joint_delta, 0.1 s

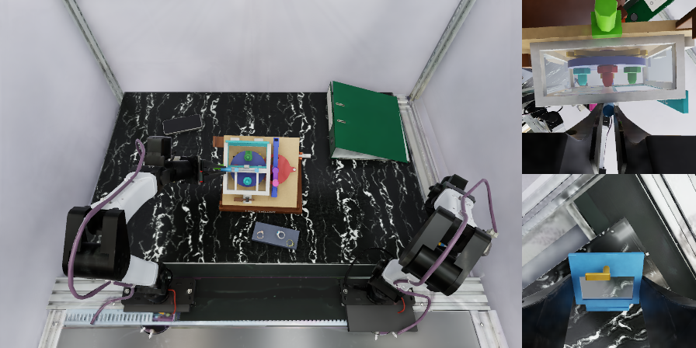R joints -39 80 41 -48 31 85, 132 -483 51, -28 -44 -85, -83 56 -2, 66. L joints -5 82 45 -13 44 -94, 316 137 164, 41 -73 -55, 79 -2 61, 12. Camera -178 10 968, 51 1 -86, 0 -100 -1

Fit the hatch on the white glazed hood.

R511491538436493514458 L520502508475511524488
